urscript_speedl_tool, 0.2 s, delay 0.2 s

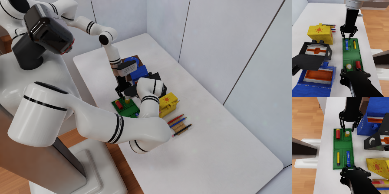R -10 812 465, -10 98 15, 84 0 54, 26. L -109 795 617, 19 94 -28, -83 0 -56, 36. Camera 847, 0 80 61, 100 0 0

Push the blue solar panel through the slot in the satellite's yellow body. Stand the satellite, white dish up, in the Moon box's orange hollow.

speedl(in_tool([0.003, -0.001, 0.011, 0.00, 0.00, 0.00]), a=5) # right
rq_move(146) # right
speedl(in_tool([0.002, 0.000, 0.010, 0.00, 0.00, 0.00]), a=5) # left
rq_move(117) # left
